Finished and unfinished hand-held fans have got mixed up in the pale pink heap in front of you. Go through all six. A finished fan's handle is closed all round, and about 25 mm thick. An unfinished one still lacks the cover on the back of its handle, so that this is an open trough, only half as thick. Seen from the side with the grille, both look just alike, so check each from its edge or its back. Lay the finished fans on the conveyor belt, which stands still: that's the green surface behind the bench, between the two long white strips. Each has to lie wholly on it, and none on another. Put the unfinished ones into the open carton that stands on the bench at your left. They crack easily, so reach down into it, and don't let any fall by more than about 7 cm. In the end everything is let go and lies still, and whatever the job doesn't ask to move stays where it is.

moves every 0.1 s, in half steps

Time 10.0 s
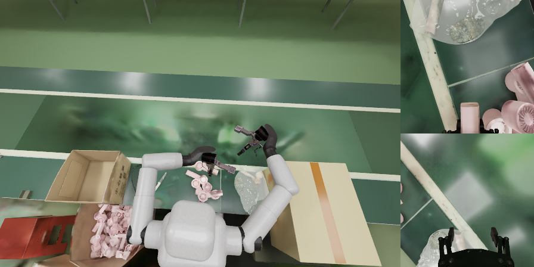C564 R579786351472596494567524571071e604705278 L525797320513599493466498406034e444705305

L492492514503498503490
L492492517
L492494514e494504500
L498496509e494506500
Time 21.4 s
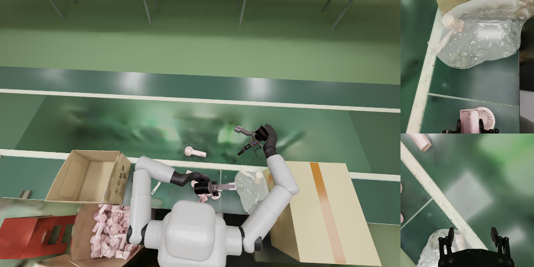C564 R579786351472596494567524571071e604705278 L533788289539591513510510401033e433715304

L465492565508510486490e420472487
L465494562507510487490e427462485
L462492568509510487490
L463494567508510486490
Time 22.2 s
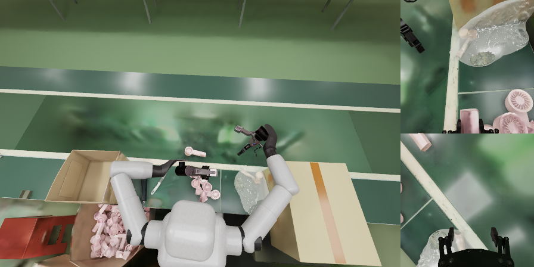C564 R579786351472596494567524571071e604705278 L520786315561579512495519402033e406706296

L476496543507506493490
L486496528504502496490e483506489
L488498522501502496490e484510491
L491496522503504494490
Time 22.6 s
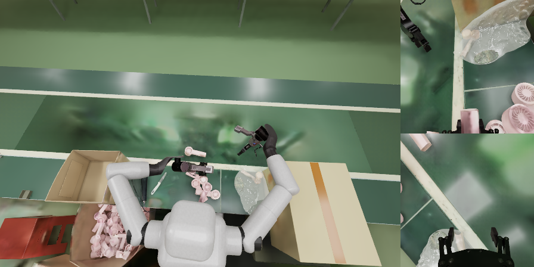C564 R579786351472596494567524571071e604705278 L517785320564576512492522403033e403707293

L491494524504502496490
L492496517503502497490
L492496517501502496490
L492498517501502496490
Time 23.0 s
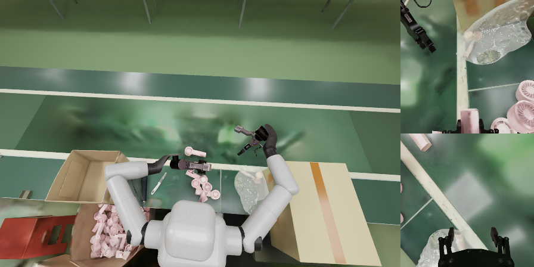C564 R579786351472596494567524571071e604705278 L515785323566574512491524403033e401707292

L489498517503502497490
L492498514503502497490
L496498510
L499498504
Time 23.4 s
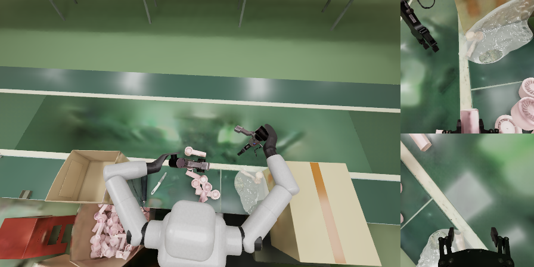C564 R579786351472596494567524571071e604705278 L514785325568573512490525404033e400707292

hold
hold
L475502518496500504490
L452506535493498510490
L440506551495496512490
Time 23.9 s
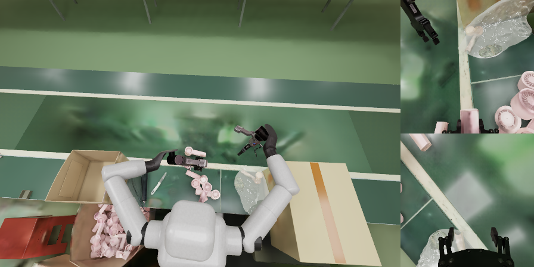C564 R579786351472596494567524571071e604705278 L508786329564576509489521403033e400705291

L443508548493496510490
L441508546493496510490
L441508546493498510490
L441508546493498510490
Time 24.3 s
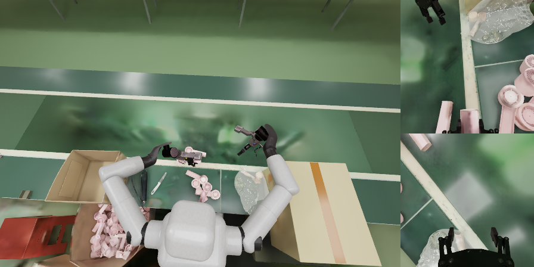C564 R579786351472596494567524571071e604705278 L498788336559580505489515402033e399703291

L443510548493496513490
L444512546493496513490
L444512546492498512490e506508505
L443512545493498510490e507510507
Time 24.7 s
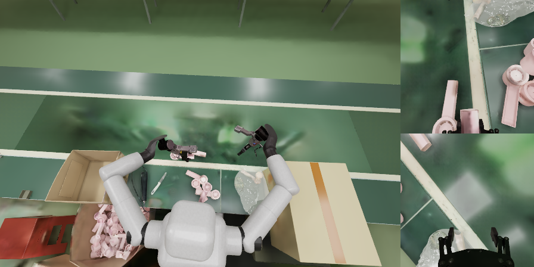C564 R579786351472596494567524571071e604705278 L484791345551586501490507401033e401703292

L447512543493496510490
L447516543493496510490
L445518545492498512490
L444520544492498512490
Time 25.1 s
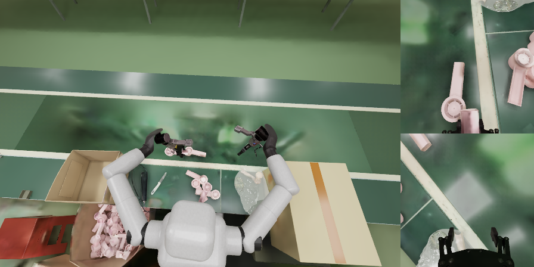C564 R579786351472596494567524571071e604705278 L475794352545589497491501400033e404704294

L445520542493496510490
L447526541493496510490
L449534538493498510490
L463542529495498509490
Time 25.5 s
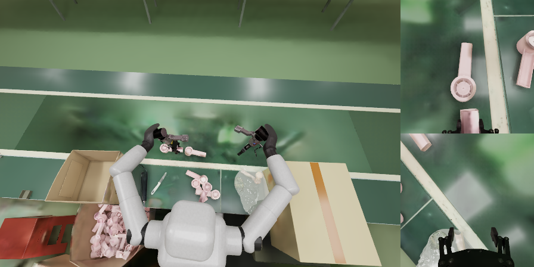C564 R579786351472596494567524571071e604705278 L464799360539592493493495400033e410707297

L474544520496498507490
L484540512
L490524507
L496520502
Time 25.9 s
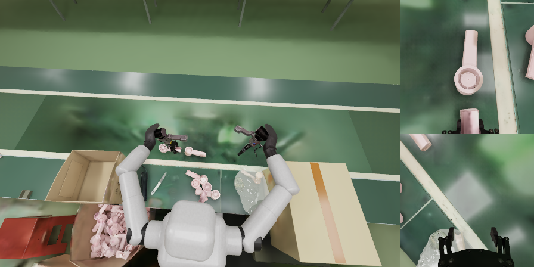C564 R579786351472596494567524571071e604705278 L460807363536593492494493400033e415712299

L499520501
L501522501
L501518501
L501516501
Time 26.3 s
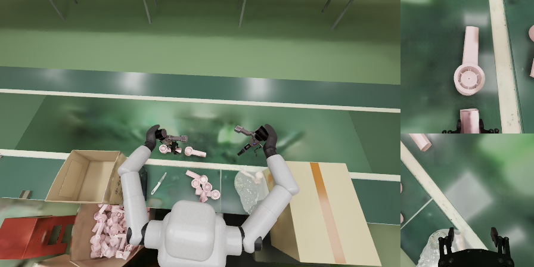C564 R579786351472596494567524571071e604705278 L460811363536593491494493400033e416715300

L499516501
L499516501
L501514501
L501508501
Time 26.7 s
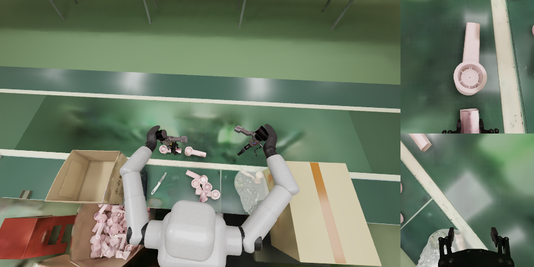C564 R579786351472596494567524571071e604705278 L459814363536593491494493400033e418716300

hold
hold
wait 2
L501498501499500501520
L501498501499500501520
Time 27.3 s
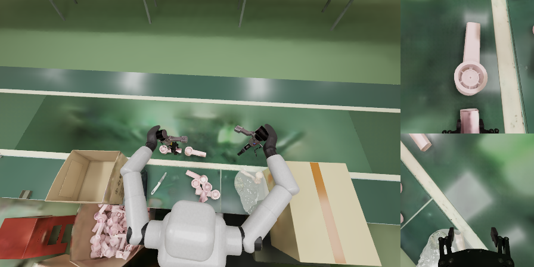C564 R579786351472596494567524571071e604705278 L460814363536593491494493400041e418717300

L500500500500500500517
L499500499500500500505
hold
hold
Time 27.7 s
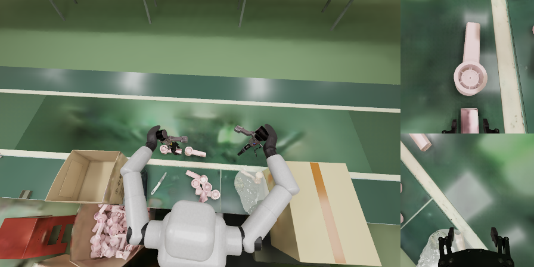C564 R579786351472596494567524571071e604705278 L460814363536593491494493400051e418716300

hold
L492472500
L485446502
L495420493
L509410478
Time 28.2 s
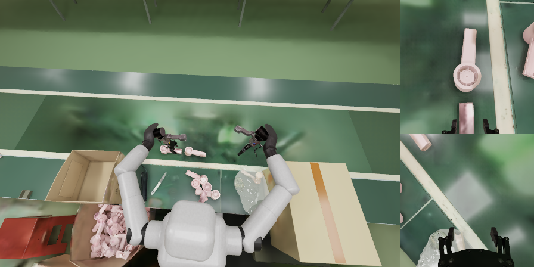C564 R579786351472596494567524571071e604705278 L458805362535593491494492400051e414711299

L512442484
L504478496
hold
hold
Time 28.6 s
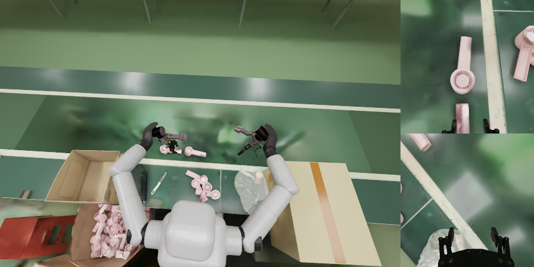C564 R579786351472596494567524571071e604705278 L460798360536593491494493400051e410705297

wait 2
L514500475502506504506
L530500452503512506506
L542498436503518506500
L537498436505518507500
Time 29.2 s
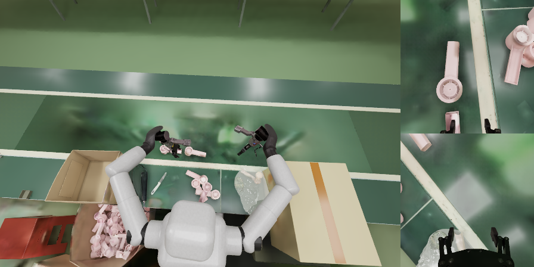C564 R579786351472596494567524571071e604705278 L465798351531595491486495401057e407702296

L538498435505518507500
L540498436503516508500
L540498436502516507500
L540498436503518506500
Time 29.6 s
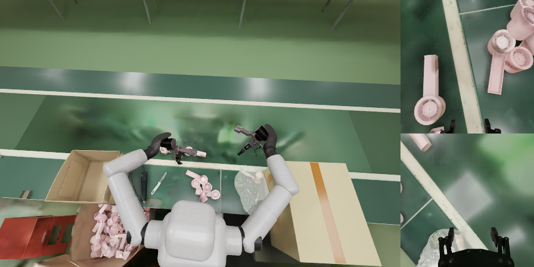C564 R579786351472596494567524571071e604705278 L472798339525596490475497403057e406699295

L540500436505518507500
L540502436505516507500
L527500459502510504500e501506501
L521504465500510503500e503510503
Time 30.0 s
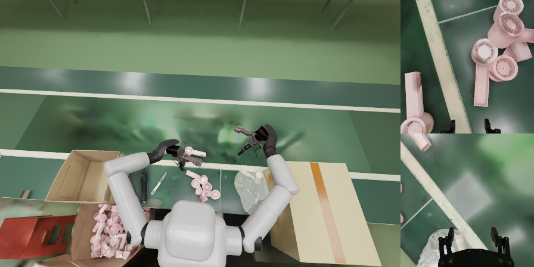C564 R579786351472596494567524571071e604705278 L478798329520598491467498406057e407697295

L525508464501508501500
L528508458502510504500
L517504475500506503500
L515504481501506501500
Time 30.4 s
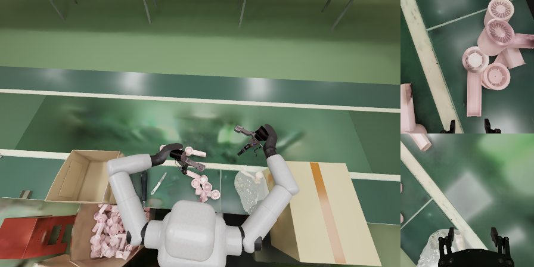C564 R579786351472596494567524571071e604705278 L482799323517598491462498407057e408698296

L513506482
L515506478500506500500
L513504482
L514504485500504503500
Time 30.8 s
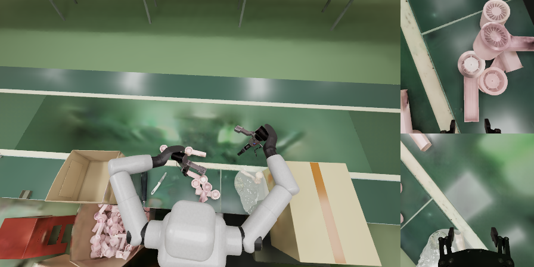C564 R579786351472596494567524571071e604705278 L484800320516598491460498408057e409698297

L511504485
L511504485
L511504485500504500500
L509502490
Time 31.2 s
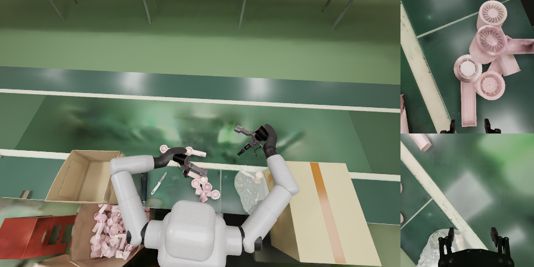C564 R579786351472596494567524571071e604705278 L485801318515599491458498409057e411699298

L505502494
hold
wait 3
L506518497
L507534498
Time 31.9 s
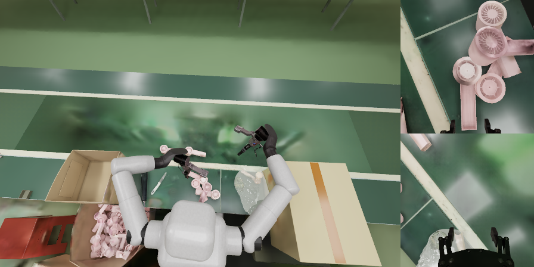C564 R579786351472596494567524571071e604705278 L487803317515599491458499409057e412700298

L506532497
L503528497
L504526498
L503524497
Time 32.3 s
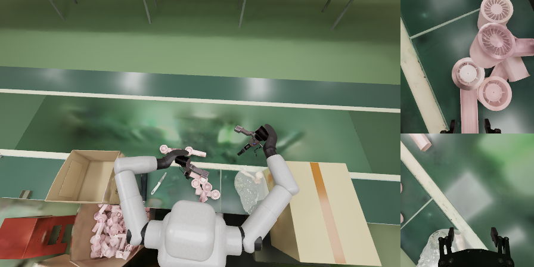C564 R579786351472596494567524571071e604705278 L487808317515598491458498409057e413703299

L500518497
L500514497
L501514499
L501516499
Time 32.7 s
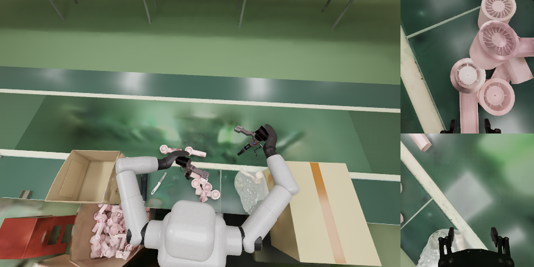C564 R579786351472596494567524571071e604705278 L488811317515598491458498409057e414705299

L501518499
L501514499
L500506500500500500460
L499502501500500500460
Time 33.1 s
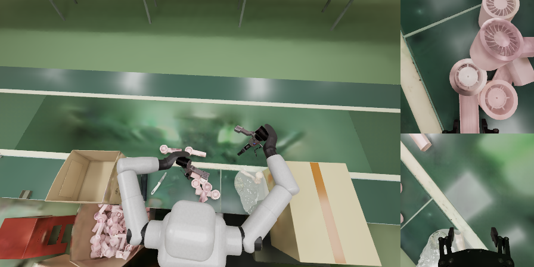C564 R579786351472596494567524571071e604705278 L488813317515598491458498409040e415706300

L499500499500500500460
L499500499500500500468
L497500500500500500468
L499500501500500500468
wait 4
L498484511
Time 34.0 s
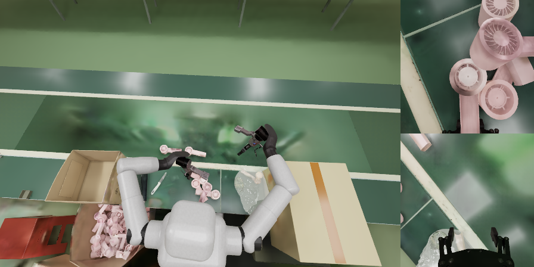C564 R579786351472596494567524571071e604705278 L488813317515598491457498410034e415706300

L495468520
L496454531
L499448534
L492446533503494497490
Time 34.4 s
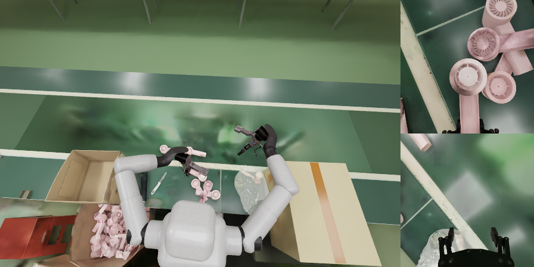C564 R579786351472596494567524571071e604705278 L487806321514599491457498410034e414702299

L486448530501490496490
L473454521500484494490
L463460517501478493490
L473478508503486494490
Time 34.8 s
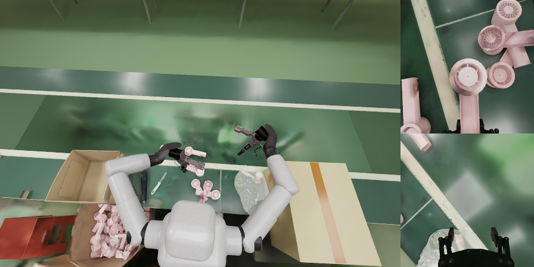C564 R579786351472596494567524571071e604705278 L480797326519598493468500405034e407698295

L493490502
L504496498
L504496501
L504498501
L503498500
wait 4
L468474514510492495490
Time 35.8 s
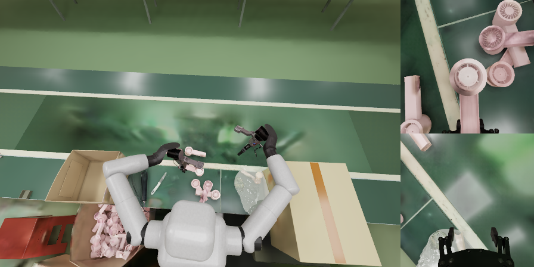C564 R579786351472596494567524571071e604705278 L479796326520598495469502405034e403697293

L436448528519484491490
L417432535524480489490
L416434532524480489490
L416434532524480489490
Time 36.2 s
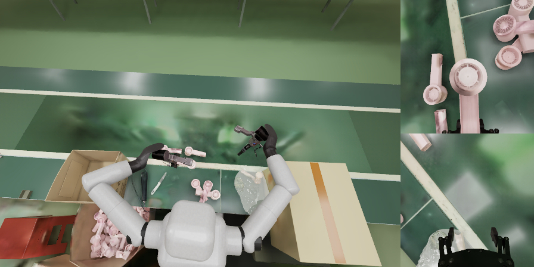C564 R579786351472596494567524571071e604705278 L466785332526596512481517403034e389694280

L418434530525480488490
L419434532525480488490
L418436530524480489490
L416436529522480491490e456534406
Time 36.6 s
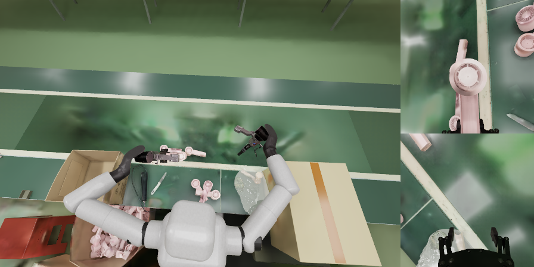C564 R579786351472596494567524571071e604705278 L448770340531589535498537407034e375697259

L415436525522480491490e466538409
L413438524521478492490
L412440522520478496490
L409440520520478499490
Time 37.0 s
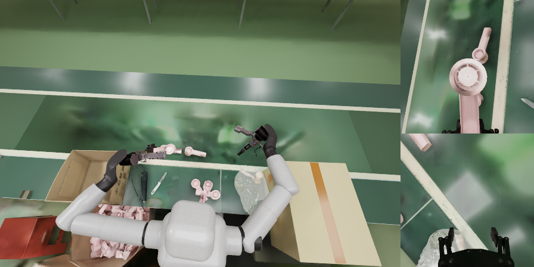C564 R579786351472596494567524571071e604705278 L432759344528582549511548413034e370703245

L407442515518476501490
L418452509514478502490
L429460506510480504490
L436464504507482504490
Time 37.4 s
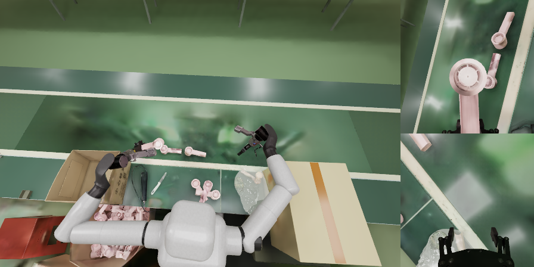C564 R579786351472596494567524571071e604705278 L414749346517577562523558422034e369707234

L435466500507482507490
L431468499505482510490
L435470497505482510490
L433470496505480510490
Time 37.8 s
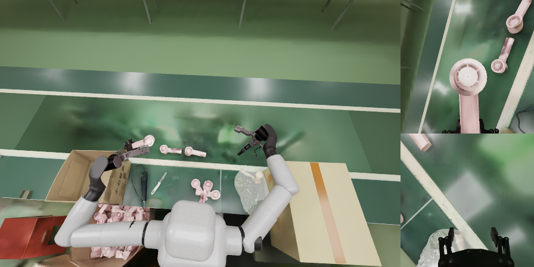C564 R579786351472596494567524571071e604705278 L402743346506575566528562427034e369709231

L430474490502480510490
L433474490500482511490
L432476489502482510490
L431476486503482508490e500494479
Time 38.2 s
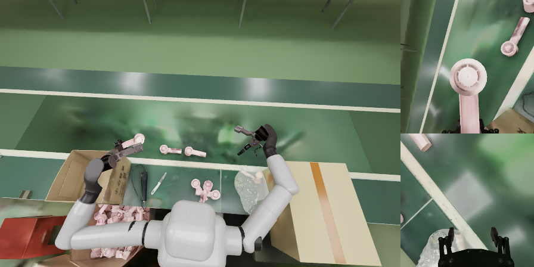C564 R579786351472596494567524571071e604705278 L387737344489574567533566432034e370711227

L431480483503482508490e502492477
L430484479500484508490
L431486475499486507490
L432484476502488507490
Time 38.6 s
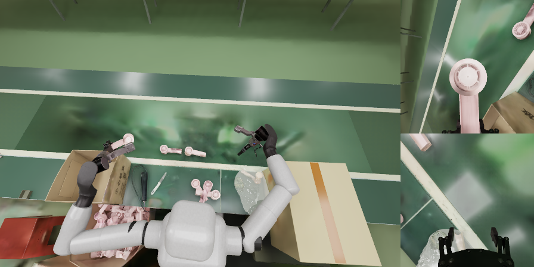C564 R579786351472596494567524571071e604705278 L373733340478572566535569436034e370710223

L434486475502488504490
L432486470502488504490
L432486470502490504490e506492467
L434490469502492504490e507488463
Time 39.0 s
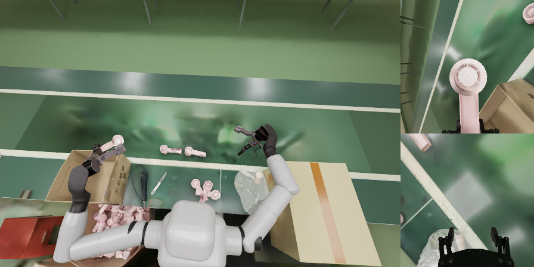C564 R579786351472596494567524571071e604705278 L362730335472570565537571440034e371711218

L430492463500492503490
L433492463501492501490
L433492463503492500490
L435492462503494500490
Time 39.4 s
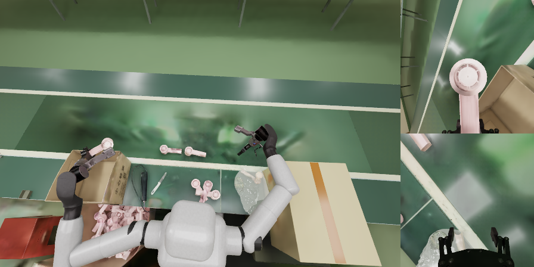C564 R579786351472596494567524571071e604705278 L349729328468569565539572442034e373711211

L435490462e511488467
L436490463501494499490e510484468
L432494459500492500490
L436494460
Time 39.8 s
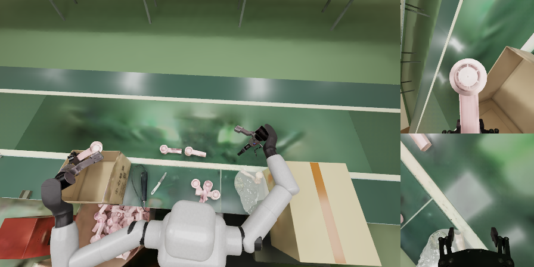C564 R579786351472596494567524571071e604705278 L335727320466568565540573444034e375710205

L436496460501496499490
L435500459501494499490
L436502460501494499490e508488483
L443520467497496494490e504482490
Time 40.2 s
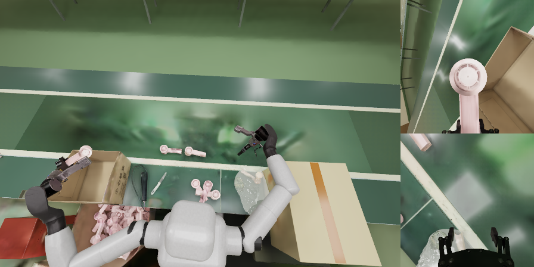C564 R579786351472596494567524571071e604705278 L323727312465568564543573446034e376709202

L448542465490496493490
L453550471488496492490
L474562484485498489490
L488574492484500488490
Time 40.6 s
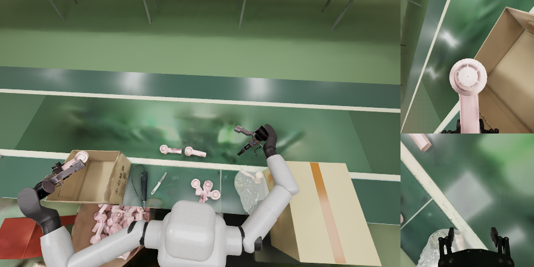C564 R579786351472596494567524571071e604705278 L315735308467574559547567442034e376707203

L497576494484502488490
L498576496482500487490
L501578499482500487490e488476527
L504578501484502488490e490474529
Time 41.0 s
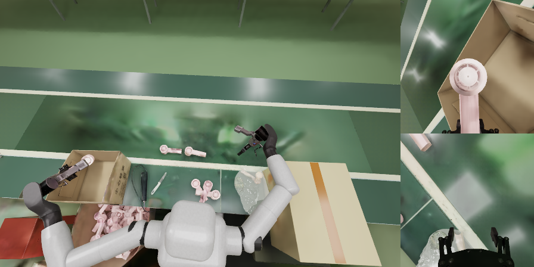C564 R579786351472596494567524571071e604705278 L315751308476583550553554435034e373705208

L500580494480502490490
L501580496481500488490
L503578500481500488490
L501578499481502488490
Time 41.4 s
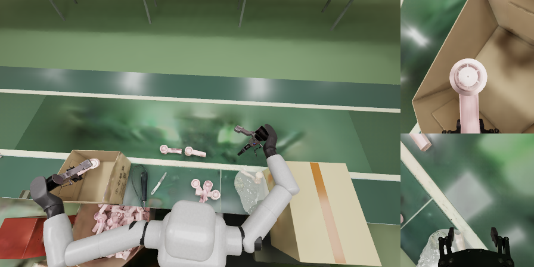C564 R579786351472596494567524571071e604705278 L315766307483590539556542428034e371703215

L503578500482502487490
L503578497484500488490
L503576497483500489490
L501576496483502489490
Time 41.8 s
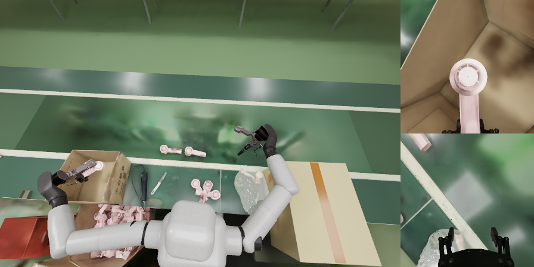C564 R579786351472596494567524571071e604705278 L316779308490595531558531425034e370704224

L501576496483502489490
L500578494483500489490
L500548497488500495490
L498542496491500498490
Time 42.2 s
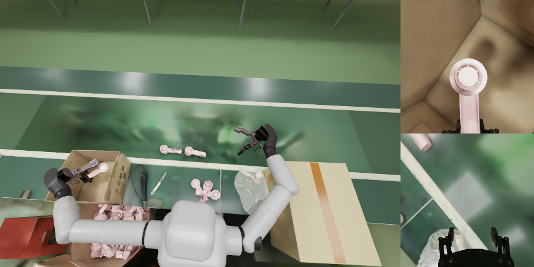C564 R579786351472596494567524571071e604705278 L316792308497598522559519422034e369706236

L498544496493500496490
L500548494491500498490
L500530494
L500524494
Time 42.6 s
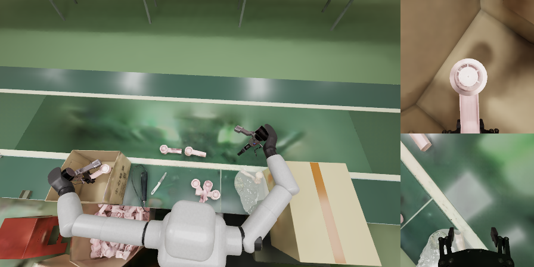C564 R579786351472596494567524571071e604705278 L316800307499598519560516421034e370707242

L500524497
L498526496
L498522496
L498520496
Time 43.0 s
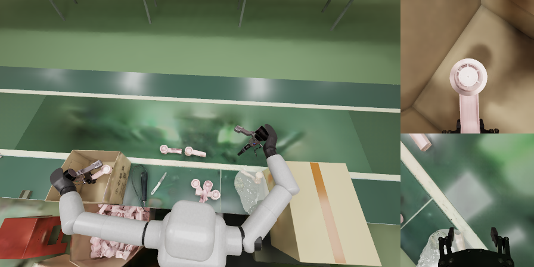C564 R579786351472596494567524571071e604705278 L316804307499598519560516421034e370708244

L501518496
L501518496
L500516497
L500512497
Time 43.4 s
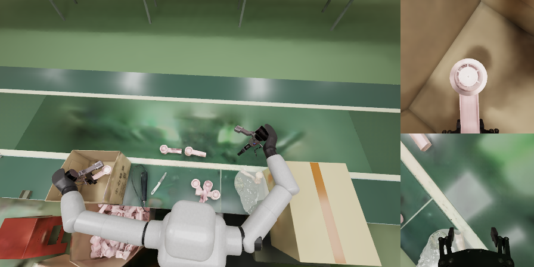C564 R579786351472596494567524571071e604705278 L316806307499598518560515421034e371709246

L500506497
hold
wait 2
L500502500499500499520
L500500500499500499520
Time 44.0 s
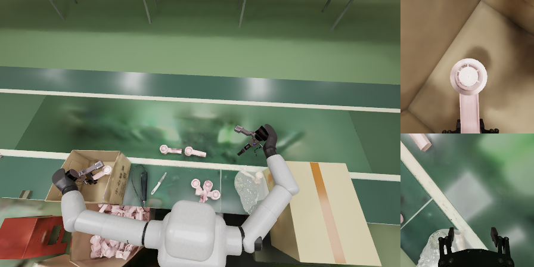C564 R579786351472596494567524571071e604705278 L316807307499598518560515421041e371709246

L500500500500500500517
L500500497500500500505
hold
hold
